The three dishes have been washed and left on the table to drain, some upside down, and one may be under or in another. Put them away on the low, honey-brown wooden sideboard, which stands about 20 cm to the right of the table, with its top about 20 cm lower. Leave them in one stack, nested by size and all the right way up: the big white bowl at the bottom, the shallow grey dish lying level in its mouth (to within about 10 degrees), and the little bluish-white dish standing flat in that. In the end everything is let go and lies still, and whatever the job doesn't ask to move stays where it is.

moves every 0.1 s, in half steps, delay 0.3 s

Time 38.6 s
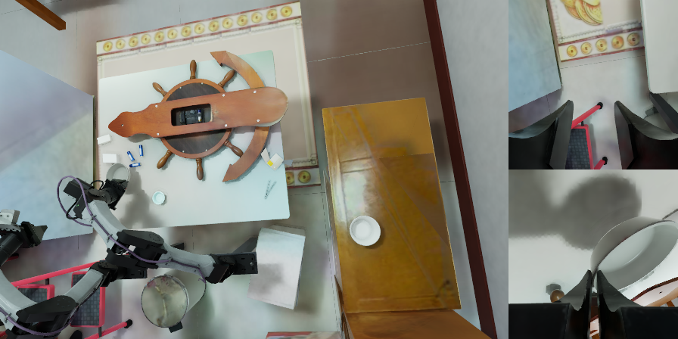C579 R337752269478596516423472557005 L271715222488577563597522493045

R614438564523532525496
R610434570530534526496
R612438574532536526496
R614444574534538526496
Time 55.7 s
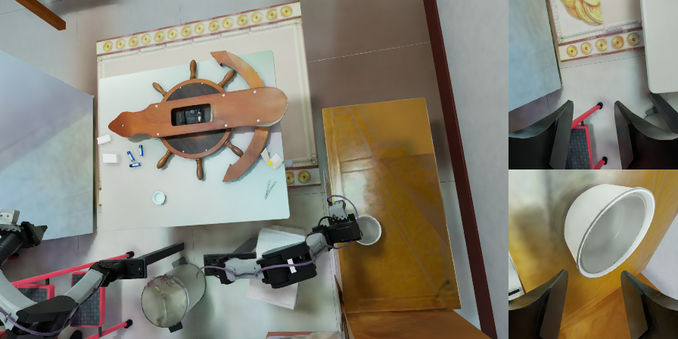C579 R562799210553584513582446519066 L271715222488577563597522493045

R479312551533510478500
R446350575533504490500
R425380594532498498500
R410406611530492504500
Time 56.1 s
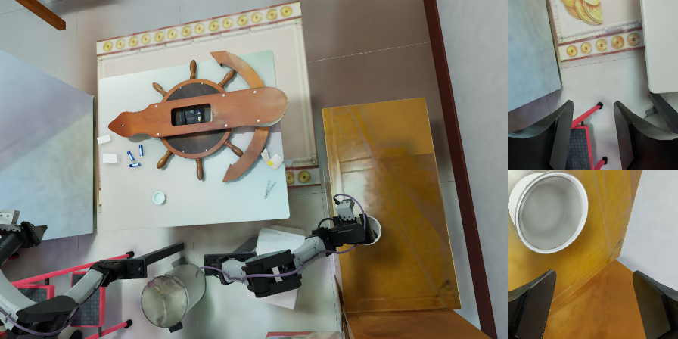C579 R567774213564575518574434512083 L271715222488577563597522493045

R400420618530490506500
R392434616529488508500
R390440614529486510500
R386446609527484513500
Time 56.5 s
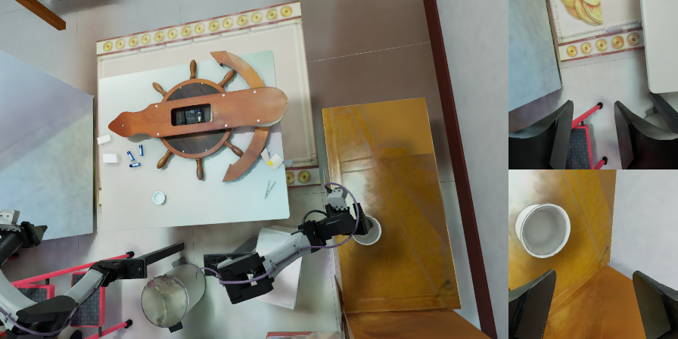C579 R558757228566570528572431506083 L271715222488577563597522493045

R382448607525484515500
R373452599523484515500
R367456596523482517500
R361460586521482519500
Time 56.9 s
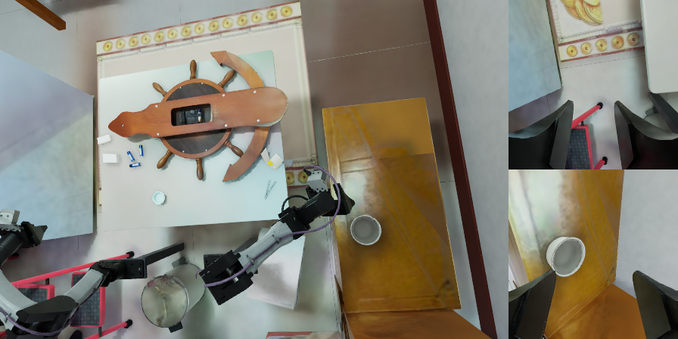C579 R542751246559570540575434507083 L271715222488577563597522493045

R358460578521482519500
R352462570519482521500
R347462563519482523500
R343464555517482523500
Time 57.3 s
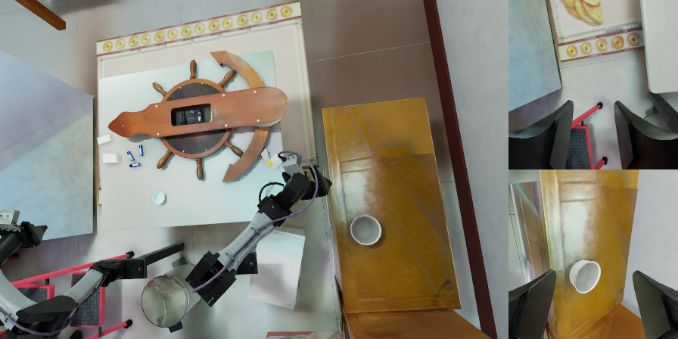C579 R522748263548571551578439511083 L271715222488577563597522493045

R342468547515480525500
R340472539514480527500
R337474531512480527500
R333476523508480530500
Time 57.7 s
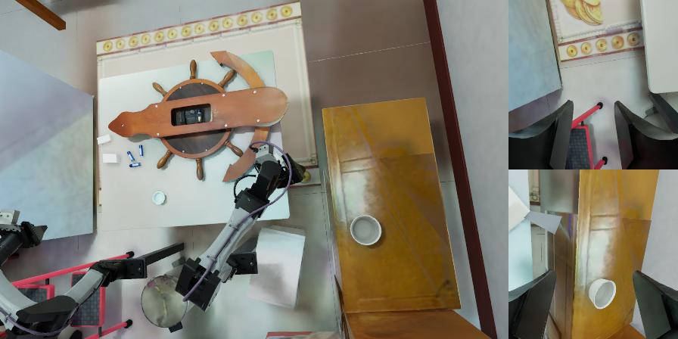C579 R499745274535572560582445518083 L271715222488577563597522493045

R331478518506478530500
R332480509504480530500
R332476505502480530500
R332474497502480530500
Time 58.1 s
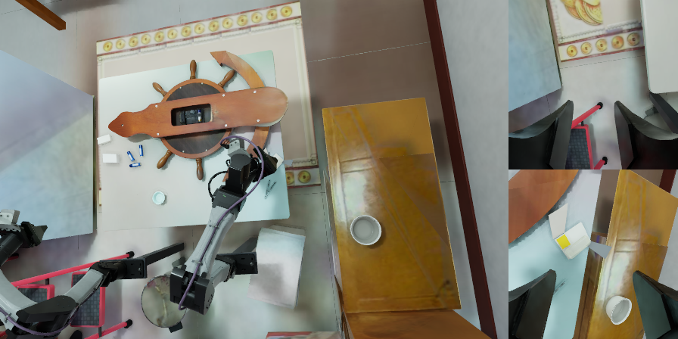C579 R475744280519575564584454529083 L271715222488577563597522493045

R333468495500480530500
R335462491500480530500
R335460489500480528500
R335468481496480528500
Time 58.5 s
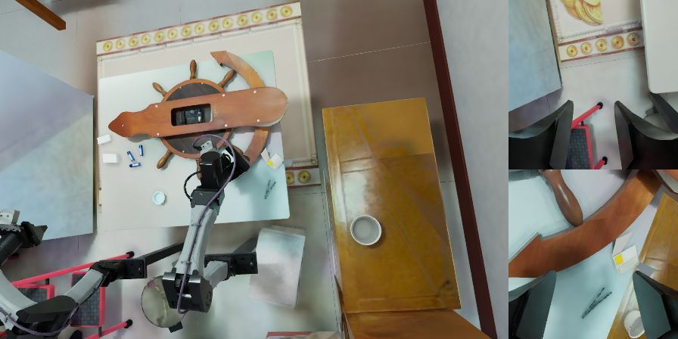C579 R449747280503580560584465542083 L271715222488577563597522493045

R336478473489482527500
R338486465485482525500
R339498457479482521500
R345504443477482517500
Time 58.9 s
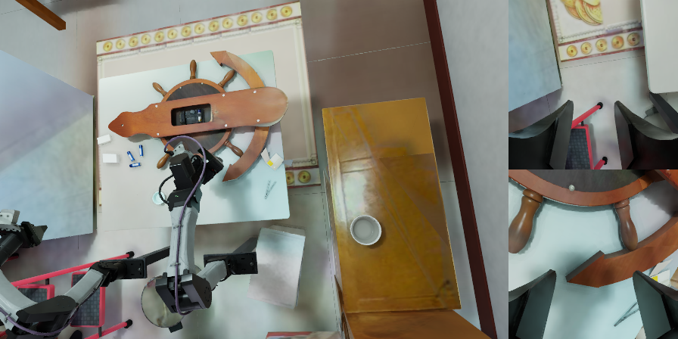C579 R424745278488582557580474554083 L271715222488577563597522493045

R348502436477482515500
R354502424477484515500
R357502418475484513500
R365508407472486510500
